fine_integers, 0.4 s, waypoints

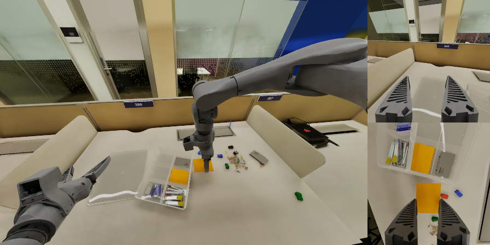R 357 -90 104, -4 -14 -99, 100 3 -4, 73. L 285 411 234, 86 32 -39, 35 -94 0, 119. Base. Camera 56 27 631, 78 0 -62, 0 -100 0
35723,-8965,10367,21313,22052,-1967,7324,28512,41061,23388,-24284,-4398,-16014,11909,0,0,0

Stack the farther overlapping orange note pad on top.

32535,1277,10287,22791,19900,-2193,6082,28518,41051,23399,-24289,-4393,-16024,11913,-14,13,2
